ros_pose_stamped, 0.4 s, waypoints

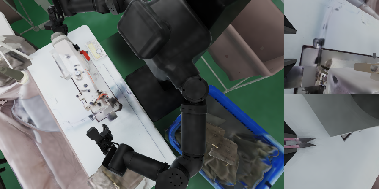R 381 -542 28, 38 48 -79, 79 -61 0, 18. L 447 121 104, 11 -63 -77, -99 -17 -1, 45. Camera 219 222 1050, -10 -15 -98, -84 54 0
right_pose: {position: {x: 0.3814, y: -0.5422, z: 0.0281}, orientation: {x: -0.850, y: -0.415, z: -0.291, w: 0.143}}
right_gripper: {position: 0.0184}
left_pose: {position: {x: 0.4469, y: 0.1212, z: 0.1037}, orientation: {x: 0.719, y: -0.605, z: 0.264, w: 0.218}}
left_gripper: {position: 0.0451}

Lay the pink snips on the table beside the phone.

right_pose: {position: {x: 0.3781, y: -0.5473, z: 0.0441}, orientation: {x: -0.852, y: -0.412, z: -0.292, w: 0.140}}
right_gripper: {position: 0.0000}
left_pose: {position: {x: 0.4466, y: 0.1217, z: 0.1037}, orientation: {x: 0.721, y: -0.601, z: 0.264, w: 0.221}}
left_gripper: {position: 0.0450}
